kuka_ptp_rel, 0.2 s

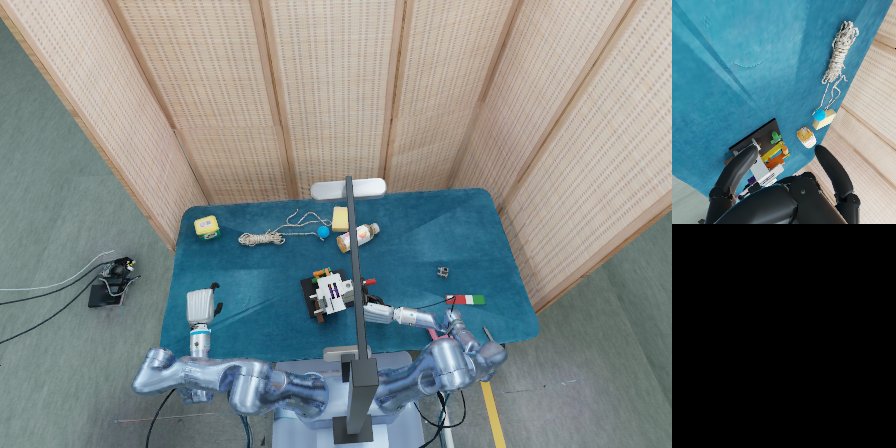R joints 12 -111 60 -56 -32 -65 155, 348 -95 70, 64 13 -76, -22 97 -3, 22, tips -30 100 109, -51 117 133, -52 87 95, -55 85 65, -70 83 53. L joints -15 -72 11 -93 74 107 9, 332 409 206, 53 -50 -69, 82 7 57, 50, tips 24 95 124, 45 131 140, 38 76 82, 48 74 63, 62 70 51. Camera -181 36 1406, 54 -2 -84, -6 -100 -1

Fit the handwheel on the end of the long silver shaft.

R: PTP_REL {A1 1.77, A2 0.95, A3 0.31, A4 1.75, A5 -2.26, A6 -1.70, A7 -6.07}
R: GRIP(0.1)
R: SET_thumb({thumb_x 3.8, thumb_y 1.4, thumb_z -6.7})
R: SET_index({index_x 2.7, index_y -10.7, index_z -5.3})
L: GRIP(52.6)
